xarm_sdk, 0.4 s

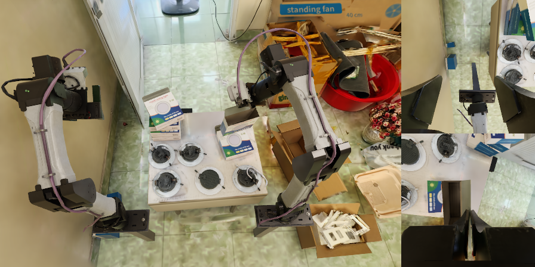R 318 -146 280, 6 69 -72, 90 27 34, 4. L 280 359 305, 49 0 -87, 0 -100 0, 87. Camera -165 -12 962, 49 1 -87, -3 -100 -2
right.set_servo_cartesian([318.3, -145.9, 280.1, 154.9, -37.2, 122.7])
right.set_gripper_position(37)
left.set_servo_cartesian([279.7, 359.0, 305.2, -179.7, -29.1, 0.0])
left.set_gripper_position(850)

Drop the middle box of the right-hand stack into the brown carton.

right.set_servo_cartesian([328.4, -158.4, 277.7, 155.6, -37.6, 113.5])
right.set_gripper_position(5)
left.set_servo_cartesian([279.6, 358.9, 305.3, -179.7, -29.1, 0.0])
